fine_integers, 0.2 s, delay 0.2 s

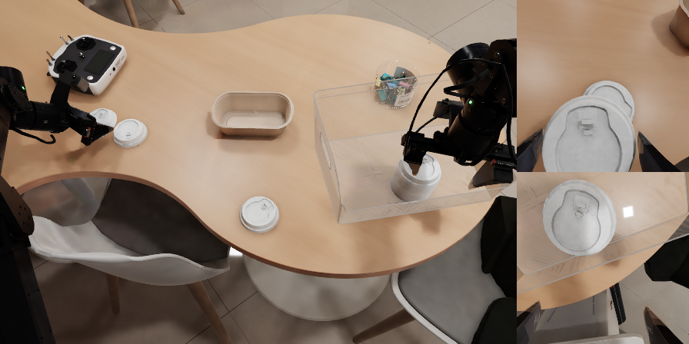R 361 -282 145, 1 0 -100, -28 -96 0, 87. L 578 398 62, 48 -54 -69, -63 -76 17, 81. Camera 2 2 699, 56 4 -83, 1 -100 -5
36128,-28169,14542,-31069,4389,-98,8742,57844,39784,6164,24439,-7805,9389,8092

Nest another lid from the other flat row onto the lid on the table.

36128,-28172,14570,-31069,4390,-107,8780,57883,39676,6550,24348,-7978,9561,6628
